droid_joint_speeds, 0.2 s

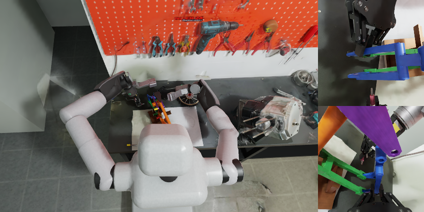R joints 49 23 -49 -54 5 -35 57, 531 24 95, 10 91 -40, 75 20 63, 10. L joints -93 33 113 -75 -50 42 -52, 489 127 56, -2 -24 -97, -97 -25 8, 9. Camera -117 42 1152, 47 -3 -88, -5 -100 1

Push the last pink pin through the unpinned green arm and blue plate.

[0.00, 0.00, 0.00, 0.00, 0.00, 0.00, 0.00, 1.00, 0.09, -0.08, -0.16, 0.12, 0.03, 0.14, -0.03, 1.00]
